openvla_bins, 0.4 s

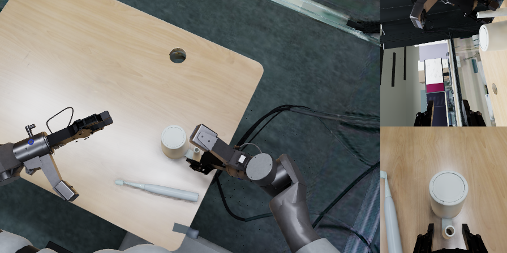R 17 68 1191, -60 -13 79, 51 -82 26, 47. L -198 -18 1083, 91 -40 12, -4 21 98, 47. Camera 1227, 0 -30 -95

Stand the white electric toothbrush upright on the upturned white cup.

145 136 106 124 130 123 174 128 128 128 128 128 128 173
